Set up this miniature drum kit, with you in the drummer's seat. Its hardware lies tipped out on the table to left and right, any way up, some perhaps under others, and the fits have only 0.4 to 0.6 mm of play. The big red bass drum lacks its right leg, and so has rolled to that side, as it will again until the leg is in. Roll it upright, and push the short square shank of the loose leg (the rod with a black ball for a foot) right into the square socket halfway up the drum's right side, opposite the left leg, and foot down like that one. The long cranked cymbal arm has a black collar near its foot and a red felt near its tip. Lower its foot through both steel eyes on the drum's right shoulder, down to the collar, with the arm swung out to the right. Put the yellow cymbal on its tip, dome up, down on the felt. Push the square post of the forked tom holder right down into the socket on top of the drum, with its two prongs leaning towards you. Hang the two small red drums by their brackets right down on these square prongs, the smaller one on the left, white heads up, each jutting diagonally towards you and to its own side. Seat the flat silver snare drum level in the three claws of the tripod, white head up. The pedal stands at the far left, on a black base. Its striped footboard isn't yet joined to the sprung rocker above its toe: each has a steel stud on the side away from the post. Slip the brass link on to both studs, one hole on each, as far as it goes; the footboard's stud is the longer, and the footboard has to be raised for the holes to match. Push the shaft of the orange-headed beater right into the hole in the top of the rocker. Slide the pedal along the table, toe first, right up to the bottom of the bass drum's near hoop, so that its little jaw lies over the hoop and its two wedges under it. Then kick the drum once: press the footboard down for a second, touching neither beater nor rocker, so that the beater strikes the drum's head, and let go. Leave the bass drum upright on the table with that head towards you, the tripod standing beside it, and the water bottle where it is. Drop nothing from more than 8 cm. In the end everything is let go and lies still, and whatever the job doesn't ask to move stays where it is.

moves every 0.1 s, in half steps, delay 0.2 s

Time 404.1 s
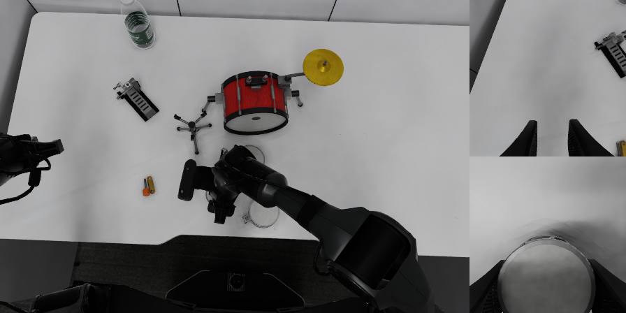C575 R488710286484599494512508599055 L406655300487585552597501523022

R479488511503454520490
R479488511503454520490
R479488513505454522490
R479490513505460520490
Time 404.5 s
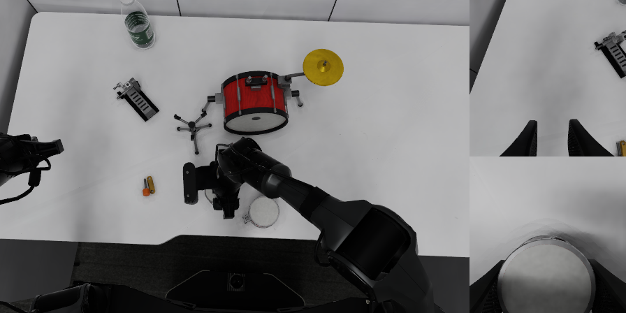C575 R487710288478597490486507599055 L406655300487585552597501523022

R481492511505464520490
R481500509505474516490
R482504507503484512490
R482508505503490510490
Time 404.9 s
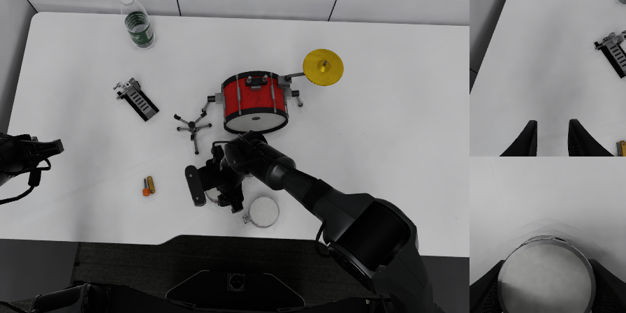C575 R487710289473595486464504593055 L406655300487585552597501523022

R482502505503496508490
R484504505502498506490
R486506503
R486510501
